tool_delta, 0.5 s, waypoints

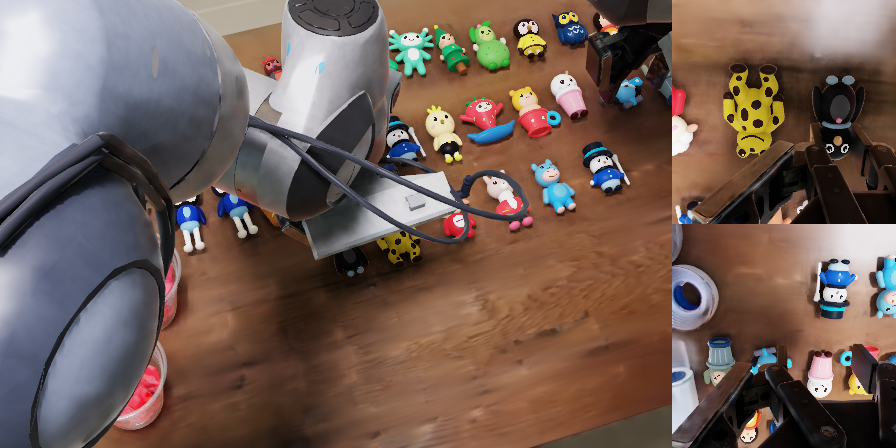R 317 760 599, 0 100 0, -94 0 -34, 54. L 5 842 459, 2 100 -3, -93 1 -37, 24. Camera 864, 0 87 49, 100 0 0

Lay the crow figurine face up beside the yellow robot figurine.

R500500500500500500499 L500501498500500502476
